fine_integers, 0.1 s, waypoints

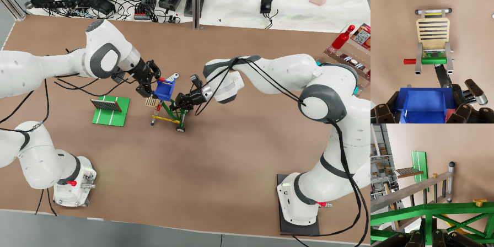R 329 89 132, -26 85 -46, -5 -49 -87, 11. L 322 143 305, -9 -49 -86, 98 -18 -1, 77. Camera -186 -4 1162, 39 2 -92, 8 -100 1
32923,8866,13190,-20596,-1035,3064,1072,32240,14276,30483,21076,17678,-5751,7682

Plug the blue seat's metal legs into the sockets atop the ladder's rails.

32917,8806,13189,-20595,-1039,3064,48,33415,14306,28866,20563,18095,-5546,3640
